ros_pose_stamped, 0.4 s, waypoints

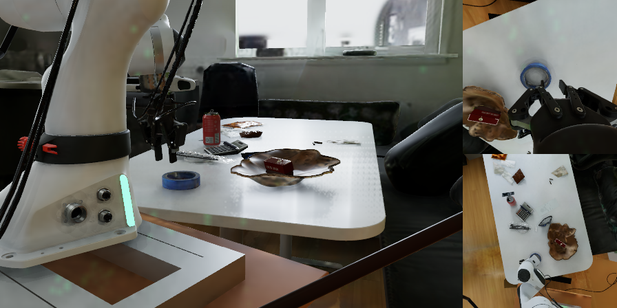R 365 241 68, 9 0 -100, -9 100 0, 44. Camera -341 -537 301, 76 61 -21, 63 -78 0
pose: {position: {x: 0.3647, y: 0.2406, z: 0.0681}, orientation: {x: -0.047, y: 0.998, z: 0.000, w: 0.043}}
gripper: {position: 0.0442}

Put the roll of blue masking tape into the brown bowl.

pose: {position: {x: 0.3725, y: 0.2418, z: 0.0237}, orientation: {x: -0.048, y: 0.998, z: 0.002, w: 0.049}}
gripper: {position: 0.0443}
